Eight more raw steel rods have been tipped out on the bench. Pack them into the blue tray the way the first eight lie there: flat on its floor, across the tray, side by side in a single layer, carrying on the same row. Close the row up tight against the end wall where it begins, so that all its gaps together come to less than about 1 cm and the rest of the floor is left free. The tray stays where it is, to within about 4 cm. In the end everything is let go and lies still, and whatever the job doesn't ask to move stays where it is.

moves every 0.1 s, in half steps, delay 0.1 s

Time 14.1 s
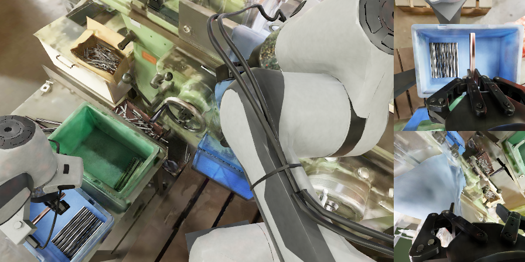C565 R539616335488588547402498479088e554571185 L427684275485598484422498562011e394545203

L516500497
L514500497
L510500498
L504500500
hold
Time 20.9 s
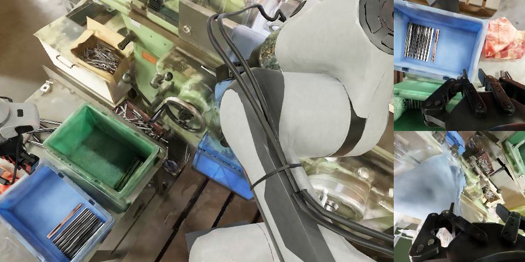C565 R539616335488588547402498479088e554571185 L406681298497598480409505540030e395545217

L447494570502478500500
L443496572502476500500
L441498576504474502500
L435498583504470502500
L443498570504476502500
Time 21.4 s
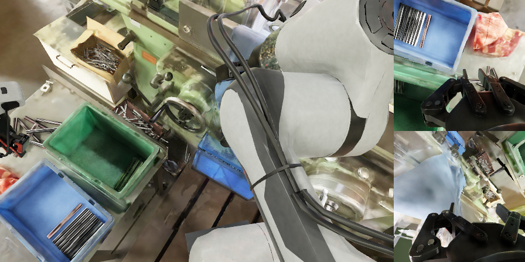C565 R539616335488588547402498479088e554571185 L396680311500598481403505525030e394546227

L441502574504476502500
L439504578506474504500
L433506587506470504500
L441504574506476502500
L439510576508476504500
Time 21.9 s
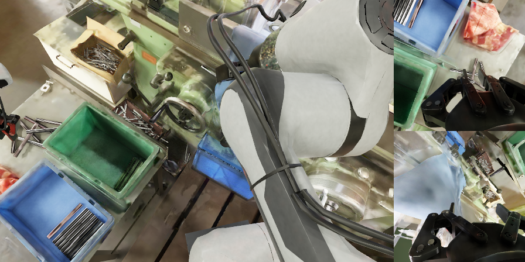C565 R539616335488588547402498479088e554571185 L388681322501598482401503510030e393548236

L441512574508474504500
L443514576510474504500
L445512574510476502500
L454510562510482502500
L460514554510484502500
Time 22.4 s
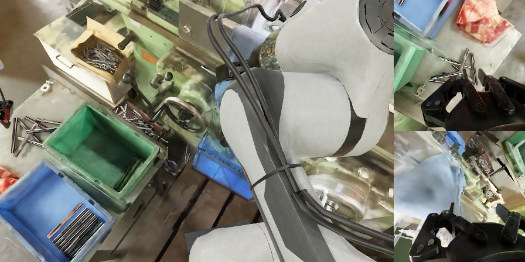C565 R539616335488588547402498479088e554571185 L381683330501598483400501498030e392550244

L466514549510486500500
L470514543512486500500
L472512541512488500500
L475510537510488500500
L475510537510488500500
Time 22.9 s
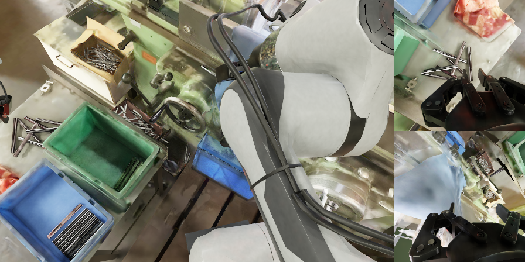C565 R539616335488588547402498479088e554571185 L377686335501599484400499492030e391552249

L475508537510488500500
L475508535512488498500
L477504531510490498500
L481502527510492498500
L483498525510494498500
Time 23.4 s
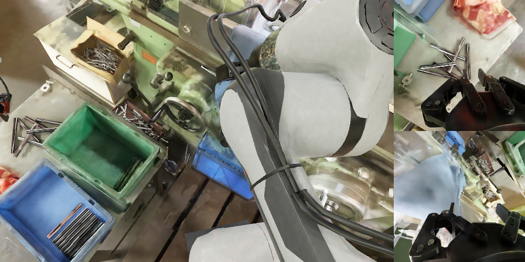C565 R539616335488588547402498479088e554571185 L376688337500599484401498489030e390553251

L485496523510494498500
L485496523510494498500
L485496521510494498500
L487496518508496498500
L494498510
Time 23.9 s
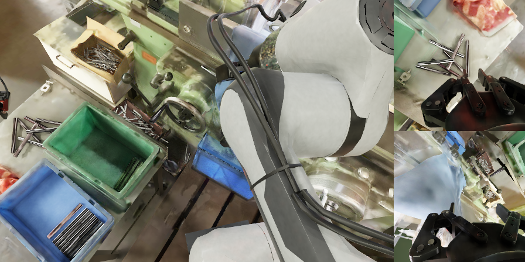C565 R539616335488588547402498479088e554571185 L374688339501599488401499486030e390554252

L498500506
hold
hold
hold
hold
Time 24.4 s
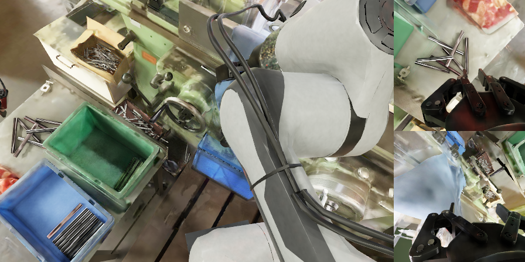C565 R539616335488588547402498479088e554571185 L374688340501599489401500485030e390554252

hold
hold
hold
L500530494
L502558490
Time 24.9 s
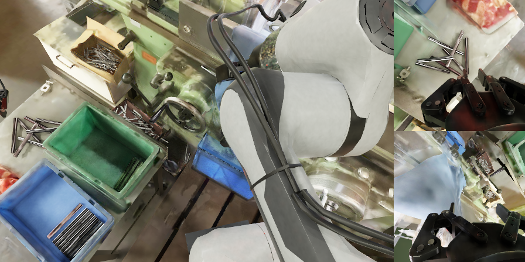C565 R539616335488588547402498479088e554571185 L374688340501599489401500486030e390554253

L502558490
L503570486
L505568486
L505564484
L507558484
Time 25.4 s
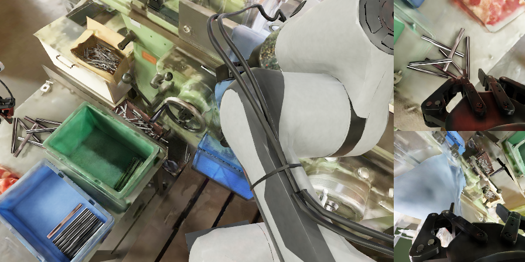C565 R539616335488588547402498479088e554571185 L373699339501599489401499486030e390557258

L507540486
L508530488
L508524490
L510522490
L510522490
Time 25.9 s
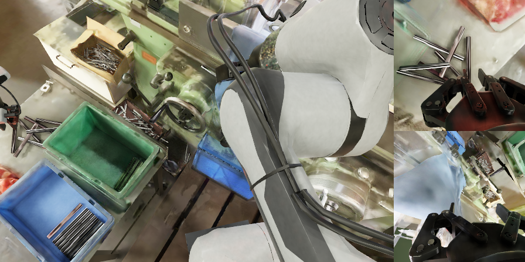C565 R539616335488588547402498479088e554571185 L373706338501599488401499486030e390560262

L510522488
L512522488
L512522488
L512518488
L510512490
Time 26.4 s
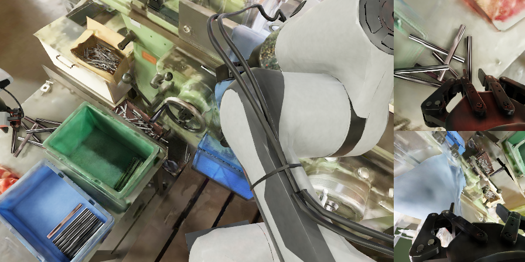C565 R539616335488588547402498479088e554571185 L373711338500599488401499486030e390562264

L510506490
L510500492
L510498492
L510498492
L510498492
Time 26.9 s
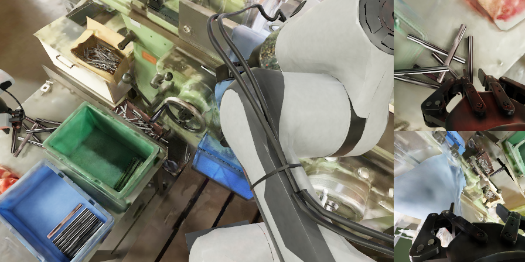C565 R539616335488588547402498479088e554571185 L374711338501599488401499486030e390563265

L506498492
L502496494
L498494494
L498492496
L500492498
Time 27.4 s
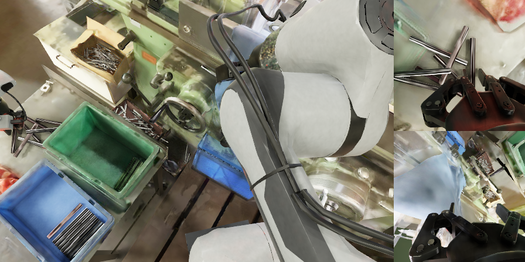C565 R539616335488588547402498479088e554571185 L374712337501599489401500486030e390562265

L502494498
L502496498
hold
hold
hold
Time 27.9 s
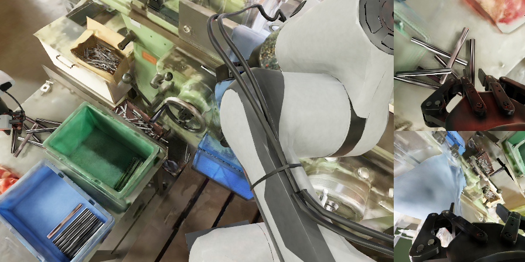C565 R539616335488588547402498479088e554571185 L374711337502599489401500486030e389562264

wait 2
L500502502500500500470
L500502502500500500470
L500502502500500500473
L500502502500500500483
L500502502500500500489
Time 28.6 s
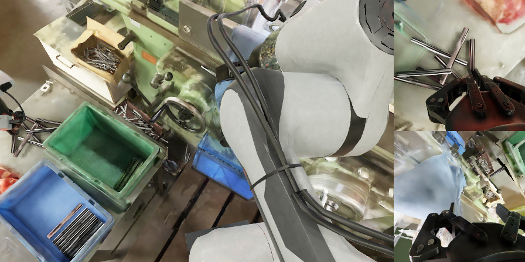C565 R539616335488588547402498479088e554571185 L374711337502599489401500486011e390561263

L500502502500500500489
L500502502500500500489
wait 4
L500474500
L502448498
L511406486500506502490
L521368471500512506490
L538352441500524508490
L551350416498530510490
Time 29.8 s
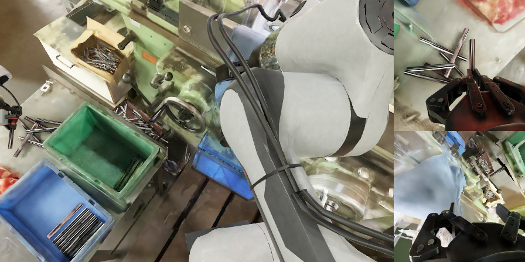C565 R539616335488588547402498479088e554571185 L376702338501600491401500490011e390558258

L539392419498522510490
L537418415496520510490
L535438415496520510490
L541444414496522510490
L531456431496516508490
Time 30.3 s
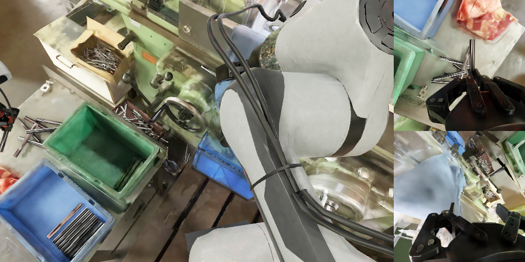C565 R539616335488588547402498479088e554571185 L386684326496599491400497507011e393548237

L533456429496516508490
L535458423496518508490
L543458416496522510490
L533464431498516508490
L533466427498518508490
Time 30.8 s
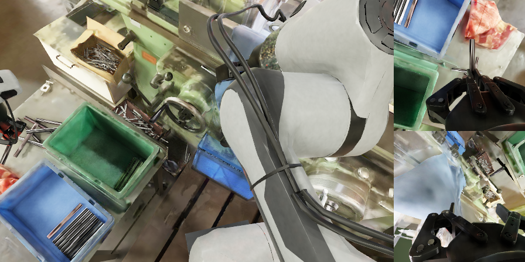C565 R539616335488588547402498479088e554571185 L395679316493599490402495519011e394545226

L533468423496518508490
L541468416496522508490
L531472431496518508490
L533474429498520506490
L535478425496522506490
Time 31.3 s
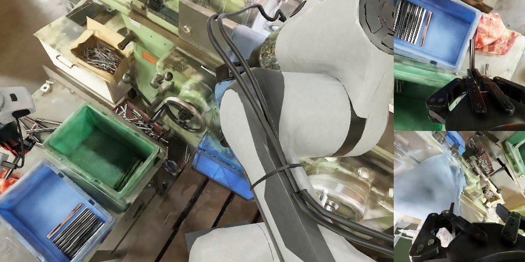C565 R539616335488588547402498479088e554571185 L404676305491599489405494529011e394544215

L543480418496524504490
L533482433496518504490
L537486431496518502490
L543490428494520500490
L553492418492522498490
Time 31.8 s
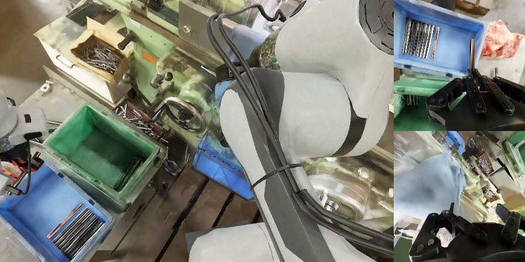C565 R539616335488588547402498479088e554571185 L411676295488599488409494540011e394545207

L541492434494518498490
L541498434494518498490
L536504437494518498490
L536510437494518498490
L534510441494516498490
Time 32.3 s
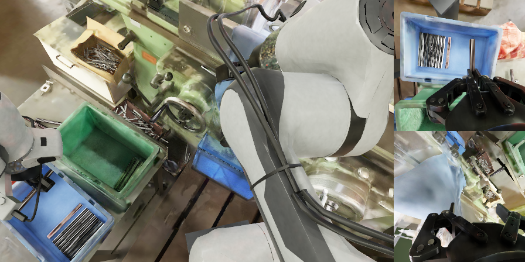C565 R539616335488588547402498479088e554571185 L419677284488598486414496551011e392545201

L526506455496512498490
L519508469498510498490
L513510478500510498490
L513512484500508498490
L512514488500508498490
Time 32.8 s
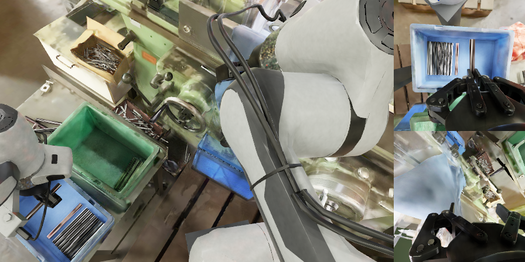C565 R539616335488588547402498479088e554571185 L423680277487598484418498557011e392546200

L512516490500506498490
L512518492500506498490
L514520493500506496490
L514518493498506498490
L512512496
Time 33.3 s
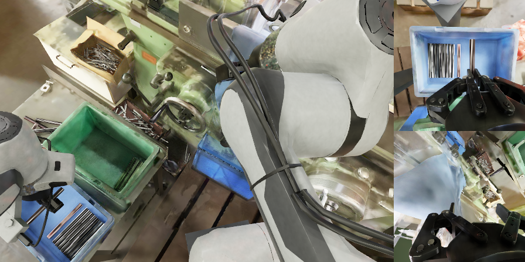C565 R539616335488588547402498479088e554571185 L424683275487598484420499560011e392545201

L510506498
L510504500
L510502502
L510500502
L508500502
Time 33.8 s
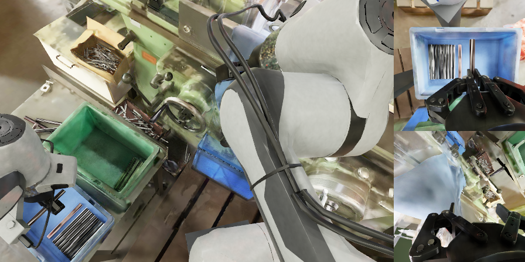C565 R539616335488588547402498479088e554571185 L425684275486598483421499561011e392545202

L506500502
L504500502
hold
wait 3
L496522502
L492546500
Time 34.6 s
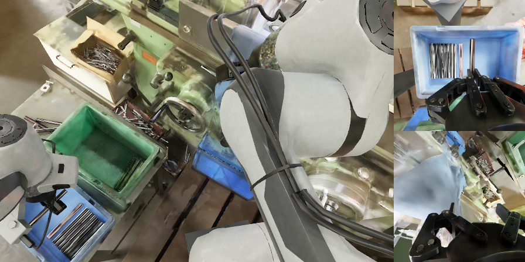C565 R539616335488588547402498479088e554571185 L426684275487598484421500562011e393545205

L490574498
L486596495
L484600493
L484598493
L484588495
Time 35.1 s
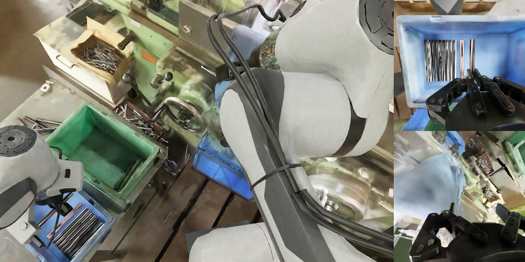C565 R539616335488588547402498479088e554571185 L426698275489598484421501561011e398545217

L484570497
L486558499
L488548502
L490538504
L492532504
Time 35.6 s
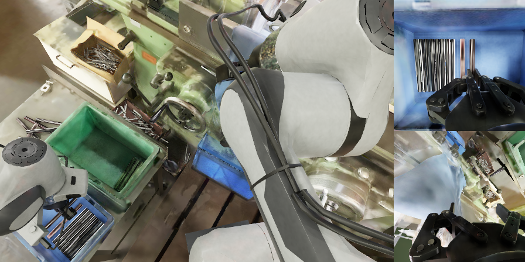C565 R539616335488588547402498479088e554571185 L425708274488598483422502562011e403547230

L494520502
L496512502
L500504498
L504500494
L506500490
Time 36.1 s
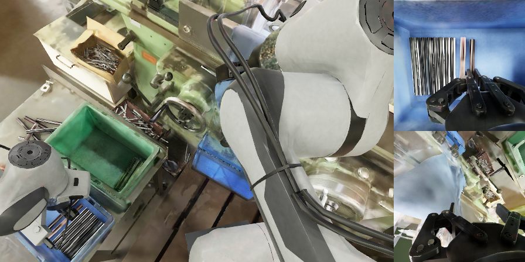C565 R539616335488588547402498479088e554571185 L426712274488598482422502562011e405548235

L508500488
L504500490504498502514
L502500492504498502506
L498500494502498502506
L496500492
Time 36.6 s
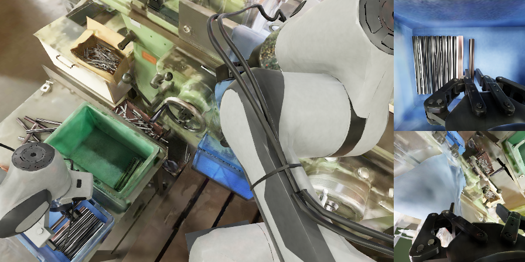C565 R539616335488588547402498479088e554571185 L427712274488598483422501563016e405548235

L496500492
L496500492
L496500492
L494500492
L494500494
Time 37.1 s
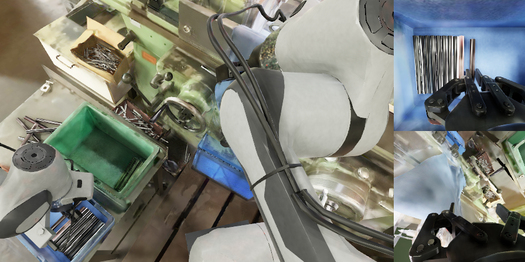C565 R539616335488588547402498479088e554571185 L427712273488598483421501562016e405548235

L494500494
L496500496
L496500496
L498498496
L498498498
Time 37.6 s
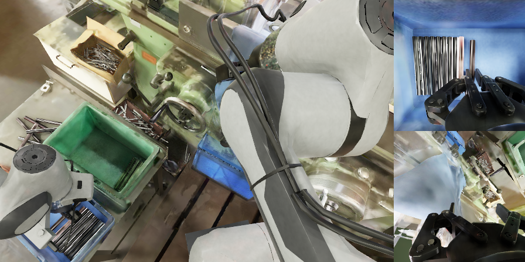C565 R539616335488588547402498479088e554571185 L427712273487598483421500562016e405548235

hold
hold
hold
hold
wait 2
L500470504
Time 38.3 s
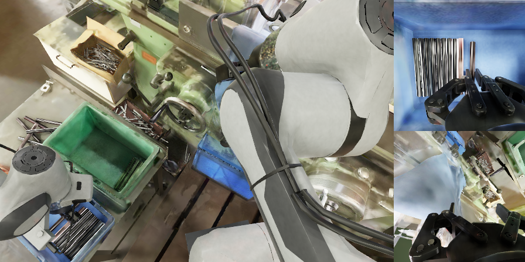C565 R539616335488588547402498479088e554571185 L427712272487598483421500562016e405548234

L500442504500504500500
L496400512496512500500
L493364518494520500500
L488346542492526498513
L483342563490528496513
